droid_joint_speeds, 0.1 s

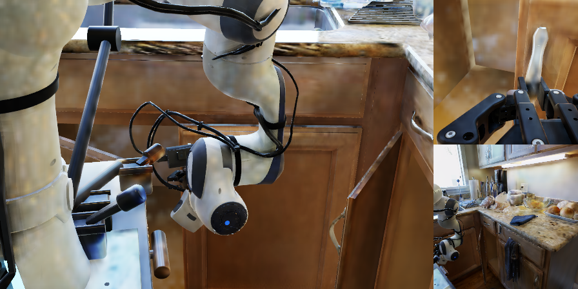R joints 38 84 15 -89 123 121 -4, 604 -236 -320, 96 11 -25, 11 -99 0, 17. Camera -484 -139 323, 87 -13 -47, -15 -99 0

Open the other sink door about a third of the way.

[-0.14, -0.08, -0.14, -0.29, -0.15, -0.25, -0.06, 1.00]
